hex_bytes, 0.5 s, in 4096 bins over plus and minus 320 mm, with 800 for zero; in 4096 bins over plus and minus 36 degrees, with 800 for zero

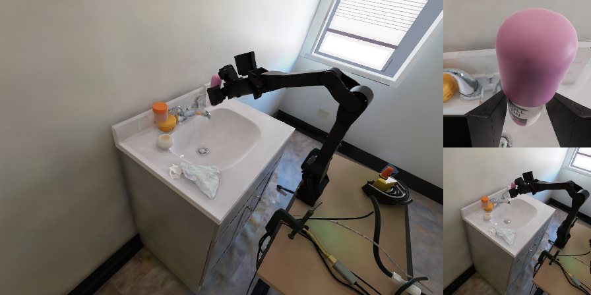R 34 386 752, -62 55 56, 67 0 74, 34. Camera 519, 10 66 74, 99 -15 0

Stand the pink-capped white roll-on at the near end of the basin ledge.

5BEC246533957FEAECABA
